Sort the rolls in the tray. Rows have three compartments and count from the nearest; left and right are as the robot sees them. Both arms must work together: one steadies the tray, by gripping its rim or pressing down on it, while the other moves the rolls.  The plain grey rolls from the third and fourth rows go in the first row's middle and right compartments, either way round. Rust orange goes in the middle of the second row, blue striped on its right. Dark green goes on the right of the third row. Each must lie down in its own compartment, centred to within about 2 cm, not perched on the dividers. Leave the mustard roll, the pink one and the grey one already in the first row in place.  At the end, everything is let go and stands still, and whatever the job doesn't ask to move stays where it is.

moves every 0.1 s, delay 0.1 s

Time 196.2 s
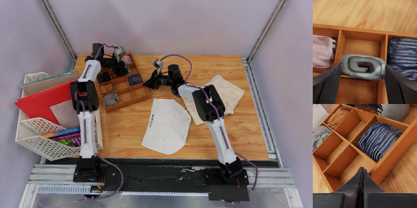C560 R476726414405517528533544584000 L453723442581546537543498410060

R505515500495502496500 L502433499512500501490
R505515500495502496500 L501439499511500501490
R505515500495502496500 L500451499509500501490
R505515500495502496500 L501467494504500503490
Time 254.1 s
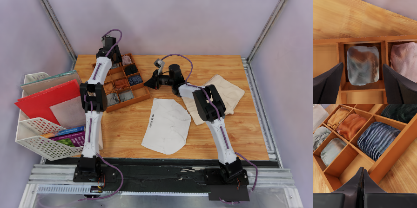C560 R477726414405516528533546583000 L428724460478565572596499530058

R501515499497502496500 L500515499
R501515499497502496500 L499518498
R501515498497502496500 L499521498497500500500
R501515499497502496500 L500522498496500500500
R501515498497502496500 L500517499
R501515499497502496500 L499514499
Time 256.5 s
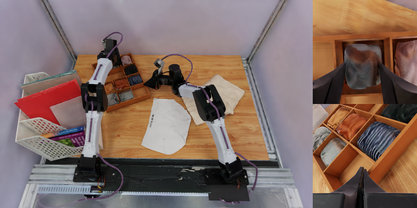C560 R477726414405516528533546583000 L428729460478568571596500529048

R501515498497502496500 L500501498499500500489
R501515499497502496500 L500500497
R501515499497502496500 L500500497
R501515499497502496500 L500493497500499500490
R501515499497502496500 L500486497501500500490
R501515499497502496500 L500469498504500500490
R501515499497502496500 L499451498507500500490
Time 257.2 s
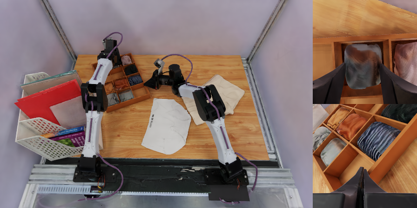C560 R477726414405516528533546583000 L428729461478567571596500529048

R501515499497502496500 L499435499510500500490
R501515498497502496500 L500420501513499499490
R501515498497502496500 L500426503514499499490
R501515499497502496500 L500434503513499499490
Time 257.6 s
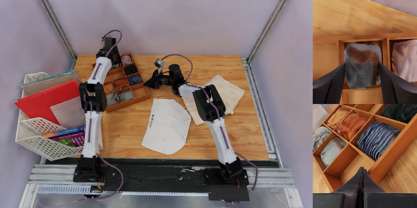C560 R477726414405516528533546583000 L428723460479566572596499529048

R501515499497502496500 L500443503512500500490
R501515498497502496500 L505455498509500500490
R501515499497502496500 L509463492507501500490
R501515498497502496500 L518465483506501500490
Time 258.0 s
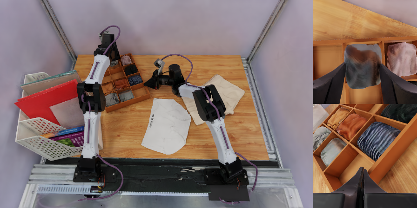C560 R477726414405516528533546583000 L428716459479563574596498529048

R501515499497502496500 L526463477507502500490
R501515499497502496500 L532458479509503500490
R501515498497502496500 L538457478509503499490
R501515499497502496500 L539459479510503499490
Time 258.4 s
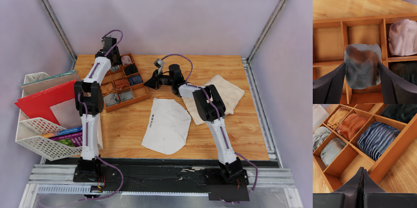C560 R477726414405516528533546583000 L432717449480567572596500527048

R501515499497502496500 L536464475508502499490
R501515499497502496500 L527466481508501499490
R501515498497502496500 L527466481508501499490
R501515499497502496500 L528467480508500499490
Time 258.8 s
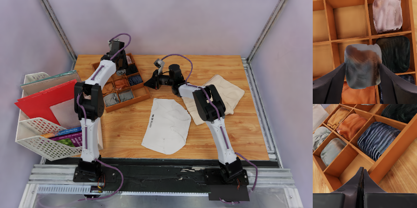C560 R477726414405516528533546583000 L442715440483568572598501522048

R501515499497502496500 L531470473507501499490
R501515499497502496500 L529470479507501499490
R501515499497502496500 L530470478507501499490
R501515499497502496500 L529471477507500499490
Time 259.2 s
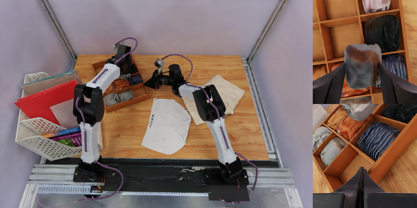C560 R477726414405516528533546583000 L450714431485569571598502519048

R501515498497502496500 L530475471505500499490
R501515498497502496500 L526475477506500499490
R501515498497502496500 L527474476505501499490
R501515499497502496500 L526477473504500499490
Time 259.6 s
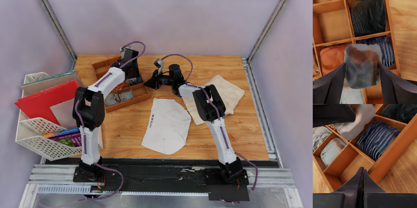C560 R477726414405516528533546583000 L459713423487569572599502516048

R501515499497502496500 L526479469503500499490
R501515498497502496500 L522480474503500499490
R501515499497502496500 L519482477503500499490
R501515499497502496500 L514484482503499500490
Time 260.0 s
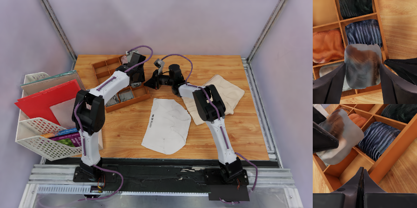C560 R477726414405516528533546583000 L467711415490569571599501513048

R501515499497502496500 L512487482
R501515499497502496500 L511486485502499500490
R501515498497502496500 L508488489
R501515499497502496500 L504489493502498499490
